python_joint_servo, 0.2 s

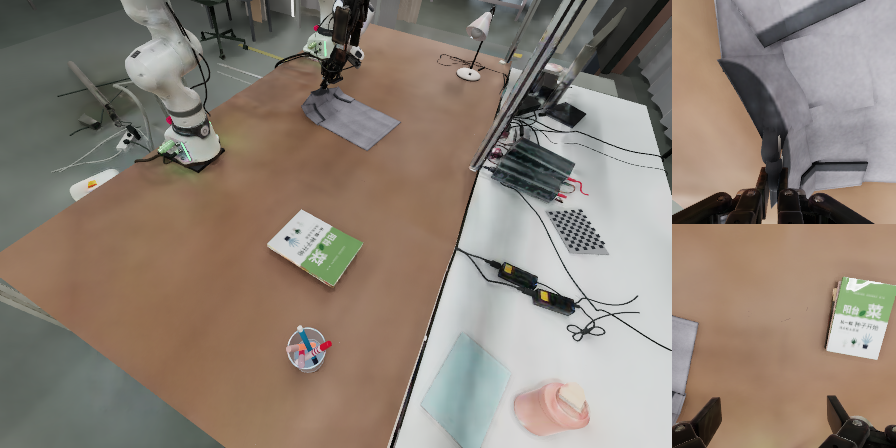R joints 7 2 1 -86 1 86 2, 546 -447 485, -4 -1 -100, 11 -99 0, 87. L joints -24 18 -33 -132 -34 147 -96, 232 34 107, -34 -33 -88, 90 -38 -20, 11. Camera 834 -1101 777, -23 55 -80, 89 46 7
right.servo_j([0.121, 0.034, 0.013, -1.506, 0.011, 1.498, 0.031])
right.gripper.move(0.087)
left.servo_j([-0.424, 0.321, -0.578, -2.312, -0.600, 2.569, -1.672])
left.gripper.move(0.011)

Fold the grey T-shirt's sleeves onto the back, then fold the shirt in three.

left.servo_j([-0.372, 0.325, -0.571, -2.243, -0.626, 2.460, -1.665])
left.gripper.move(0.000)
